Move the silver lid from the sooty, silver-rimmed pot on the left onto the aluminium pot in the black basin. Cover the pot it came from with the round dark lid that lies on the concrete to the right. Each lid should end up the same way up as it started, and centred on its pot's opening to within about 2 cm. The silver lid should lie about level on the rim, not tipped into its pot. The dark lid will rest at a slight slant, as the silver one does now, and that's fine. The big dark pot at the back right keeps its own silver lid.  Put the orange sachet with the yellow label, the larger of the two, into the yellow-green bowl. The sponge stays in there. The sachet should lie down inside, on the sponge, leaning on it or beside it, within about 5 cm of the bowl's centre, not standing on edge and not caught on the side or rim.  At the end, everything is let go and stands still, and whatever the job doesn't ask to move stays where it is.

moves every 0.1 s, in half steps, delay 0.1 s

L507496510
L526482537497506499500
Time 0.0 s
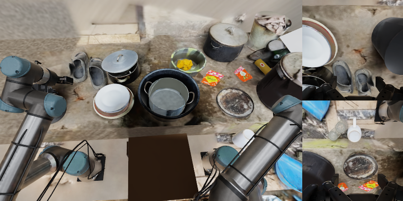C557 R654661336500588547400502496087 L379661383496588548400499495087

L558464579495514498500
L597448630492522497500
L640440676489530496500
L681444719485536496500
L652460679488530497500
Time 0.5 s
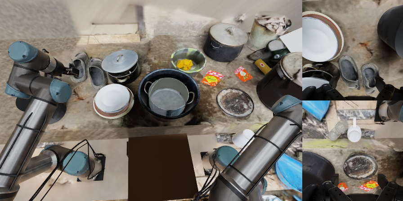C557 R654661336500588547400502496087 L389656397501589546400500503087

L678474698488532497500
L701494709488534497500
L664500667490528498500
L687518678489530496500
L699538675488532497500
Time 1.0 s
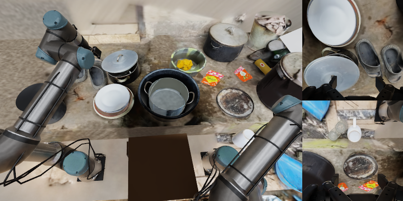C557 R654661336500588547400502496087 L416652427510592539402502520087

L660534638490524498500
L664546632490524498500
L649550614492522497500
L623544591493518499500
L588534563495514498500
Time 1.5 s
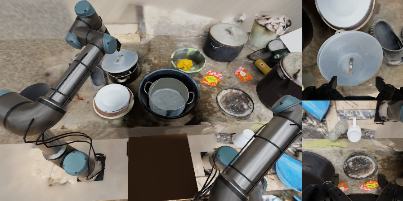C557 R654661336500588547400502496087 L440657448516593532406505532087

L555522539497508499500
L529512520
L516506510
L509502505
L505502502
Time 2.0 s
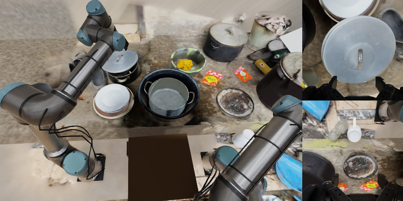C557 R654661336500588547400502496087 L449660455518594530407506536087

hold
hold
hold
hold
hold
L492510497500502500462
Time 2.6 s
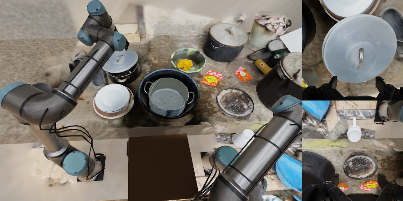C557 R654661336500588547400502496087 L450660455518594530407506537087

L484518494500504500462
L476524491500506500462
L470528487
L470526487500506500477
L476532491500504500492
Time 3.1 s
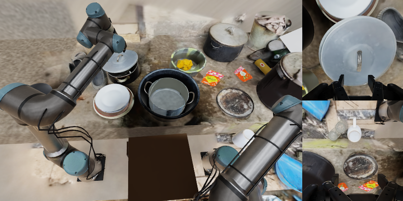C557 R654661336500588547400502496087 L448664454518594530408506539054

L484536494
L489540496
L495544498
L495544498
L497540499
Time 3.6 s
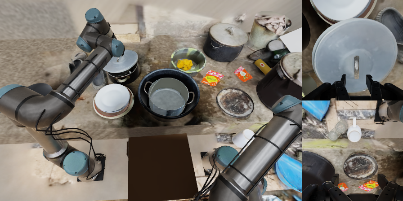C557 R654661336500588547400502496087 L446670453519594529409506540050

L497534499
L497526499
L497518499
L497510499500500500460
L497506499500500500460
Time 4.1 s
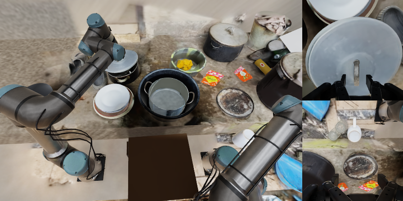C557 R654661336500588547400502496087 L445675453519594529409506540050

L497502499500500500460
hold
L498498501500500500465
L498498501500500500480
L498498501500500500486
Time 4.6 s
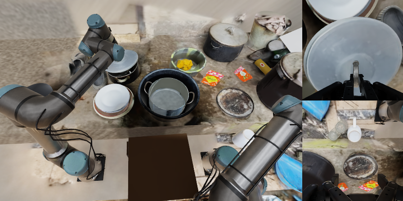C557 R654661336500588547400502496087 L445675453519594529409506540014

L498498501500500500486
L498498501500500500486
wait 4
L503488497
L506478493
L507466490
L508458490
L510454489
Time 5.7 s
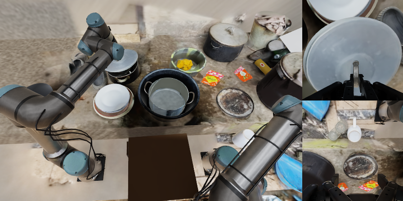C557 R654661336500588547400502496087 L445673453519594529409506540014

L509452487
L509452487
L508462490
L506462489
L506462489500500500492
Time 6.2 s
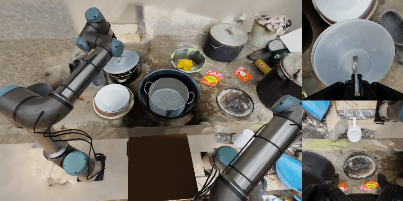C557 R654661336500588547400502496087 L446667451519594529409506540004

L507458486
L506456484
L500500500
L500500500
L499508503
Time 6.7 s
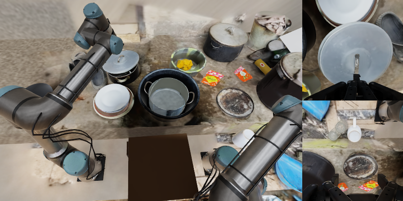C557 R654661336500588547400502496087 L447662449519594529409506540000

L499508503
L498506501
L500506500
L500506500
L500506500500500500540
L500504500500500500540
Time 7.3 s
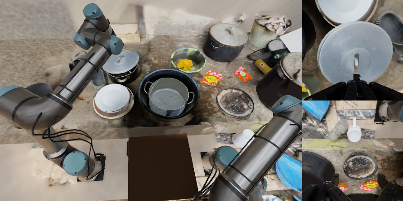C557 R654661336500588547400502496087 L447662450519594529409506540000

L500504500500500500540
L500502500500500500540
L500500500500500500535
L500500500500500500520
L500498500500500500509
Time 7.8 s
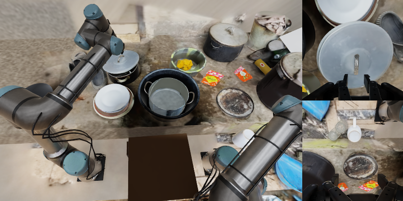C557 R654661336500588547400502496087 L447663450519594529409506540041

L500498500500500500509
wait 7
L501512502
L501526502
L499536503498502501500
L499546503
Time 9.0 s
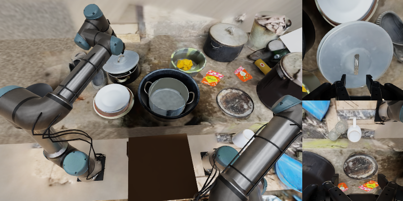C557 R654661336500588547400502496087 L447663450519594529409506540050

L499550503
L499552503
L500552504497502499500
L499544503
L499538503
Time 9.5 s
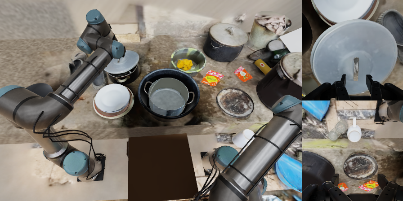C557 R654661336500588547400502496087 L447670450519594528409506541050

L498534501
L500528500
L500524500
L500516500500500500460
L500512500500500500460
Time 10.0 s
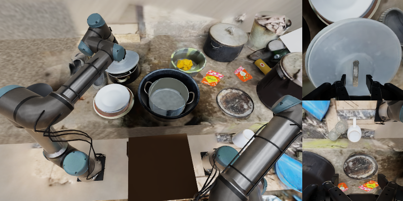C557 R654661336500588547400502496087 L447674451520594528409507541050

L500508500500500500460
L500506500
L500504500500500500465
L500502500500500500479
L499502498500500500485
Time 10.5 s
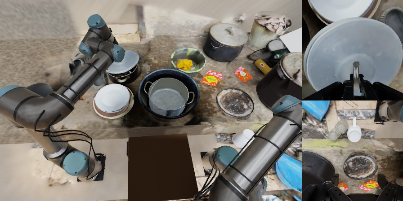C557 R654661336500588547400502496087 L447675451520594528409507541015

L499502498500500500485
L499502498500500500485
hold
hold
hold
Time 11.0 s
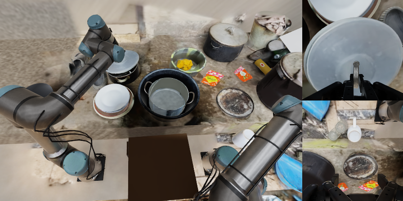C557 R654661336500588547400502496087 L447675451520594528409507541015

hold
L500490496
L503478492
L504466489
L508456488
L510448489
L510444489
L510444489
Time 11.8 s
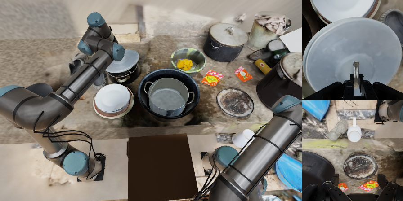C557 R654661336500588547400502496087 L448672450520594527409507541014

L507454490
L506454489
L506454489
L507450486
L506448484
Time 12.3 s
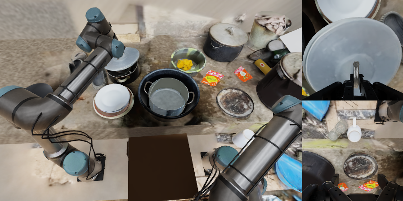C557 R654661336500588547400502496087 L449666448520594527409507541014

L508446483
L508444483
L508444483
L505454487
L502466490
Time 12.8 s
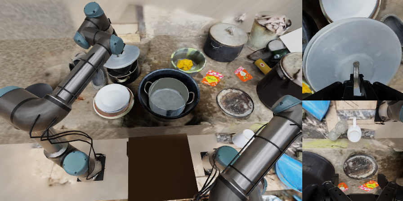C557 R654661336500588547400502496087 L450659446520594527409507541014

L501476493
L500484496
L501488497
L501490497
L502490499
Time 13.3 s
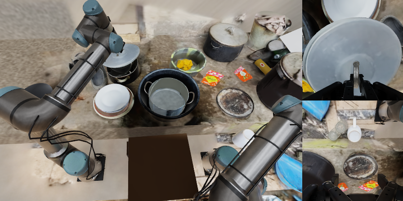C557 R654661336500588547400502496087 L450657445520594527409507541014

L502492499
L500496500
hold
hold
hold
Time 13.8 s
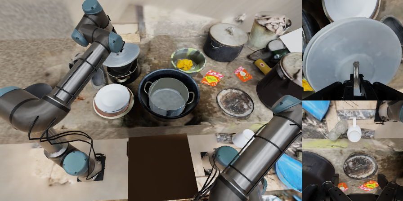C557 R654661336500588547400502496087 L450655445520594528409507541014

hold
L512504497500506500490
L545510484501520502490
L597520462503544503490
L655532436506570504490
L708542403511596504490
L748548369514616502490
L700540389512596501490
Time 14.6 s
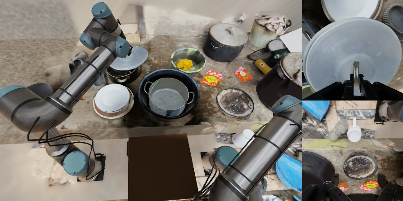C557 R654661336500588547400502496087 L466659438525594524423504564014

L712542363516606501490
L715546340517612499490
L670536367515590500490
L677540344516598497490
L672540333518600496490
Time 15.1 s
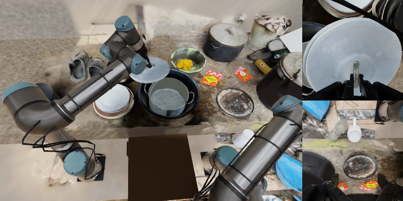C557 R654661336500588547400502496087 L498665418536592515468497595014

L666540323518602496490
L647538332517594494490
L611530363514574496490
L574520407509550496490
L542512443505530498490
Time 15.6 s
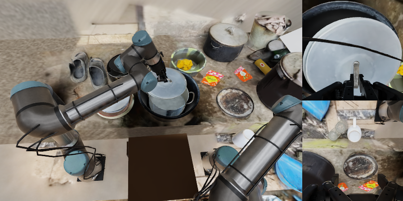C557 R654661336500588547400502496087 L521670394542591504515489598014

L522506470502516499490
L510504484500508500490
L504502494
L503502497
hold
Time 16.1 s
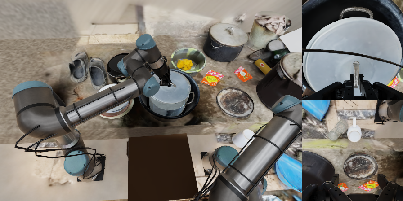C557 R654661336500588547400502496087 L525671389543590501525487596014

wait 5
L498512501
L498524501
L498536501
L498546501
L498550501
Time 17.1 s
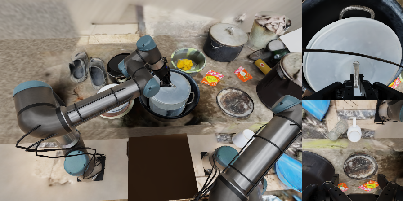C557 R654661336500588547400502496087 L526673389543590500525488596014

L498552501
L498552501
L498540501
L498534501
L497528499
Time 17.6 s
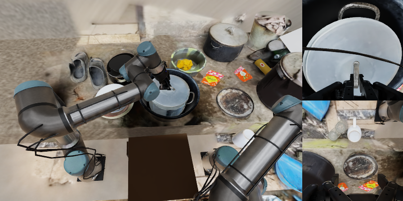C557 R654661336500588547400502496087 L526680389543590500525488596014

L497524499
L497520499
L498516501
L498512501
L498510501500498500540
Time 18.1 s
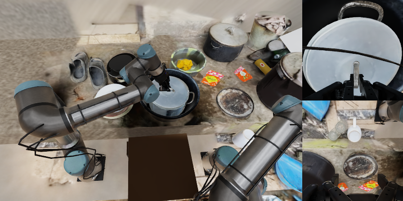C557 R654661336500588547400502496087 L525683389543590500525488596014

L498508501500498500540
L498506501500498500540
L498506501500500500540
L500504500500500500529
L499502498500500500514
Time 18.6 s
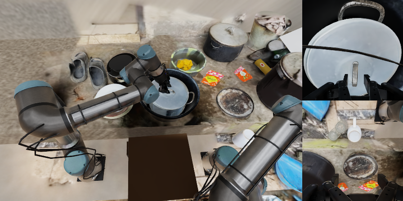C557 R654661336500588547400502496087 L525684389543590501525488596047

hold
hold
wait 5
L498486501
L496476502
L494464501
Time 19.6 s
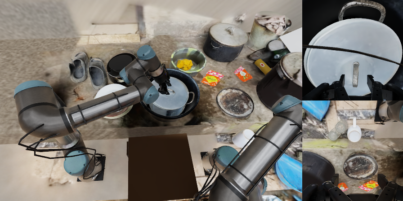C557 R654661336500588547400502496087 L525684389543590501525488596055

L492456502
L492452502
L490452502
L490450502
L492456502
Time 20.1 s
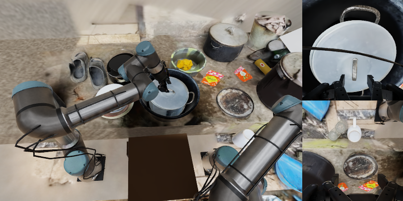C557 R654661336500588547400502496087 L524678389543590501525488596055

L495468502
L496478502
L498488501
L498494501
L499496503
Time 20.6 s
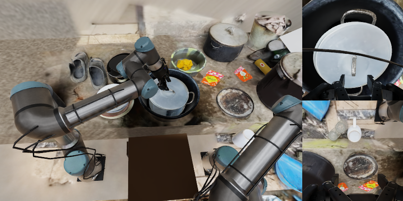C557 R654661336500588547400502496087 L523674389543590501525488596055

hold
hold
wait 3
L484492509500494500500
L438462533499478498500
L369416564498452496500
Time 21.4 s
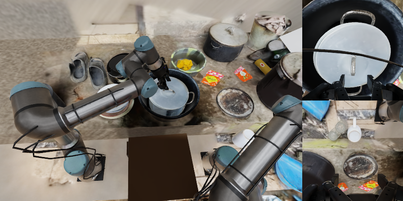C557 R654661336500588547400502496087 L523673389543590501524488596055

L282366591497424493500
L307382577498432495500
L241352579498412490500
L301388551498434492500
L236360543499414487500
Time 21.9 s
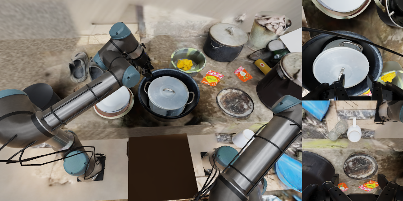C557 R654661336500588547400502496087 L496657401543589514492489599055

L294394526498434490500
L230368511498412486500
L290400502499432487500
L235380478499414483500
L298410476500434487500
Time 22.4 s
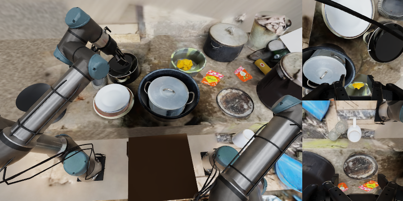C557 R654661336500588547400502496087 L461639405540587530453492588055

L260398451501420484500
L249398428501414482500
L299420436501430484500
L311428428501434484500
L357446438501448488500
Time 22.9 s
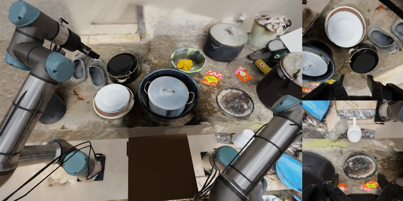C557 R654661336500588547400502496087 L426624398532584545422497562055

L400464455501464493500
L438476471502478495500
L468488482501488497500
L485494491501494497500
L493498494
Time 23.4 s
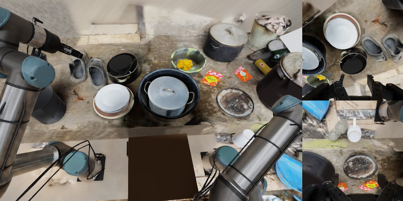C557 R654661336500588547400502496087 L412618392527582551412500547055

L497500497
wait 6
R502500504
R507502516497502503500
R515506537495506509500
R525510565491510513500
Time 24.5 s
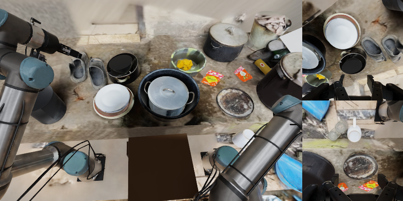C557 R655661336500588547400501497087 L411618392527582551411500546055

R532514595487516519500
R536522627483520521500
R534532656479524525500
R527544685474526525500
R516558713471530524500
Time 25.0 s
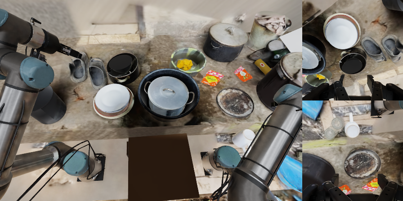C557 R659664351494591541400492505087 L411618392527582551411500546055

R499572734469532523500
R479586752467536519500
R475570696474528514500
R456582703472528511500
R436594707473530508500
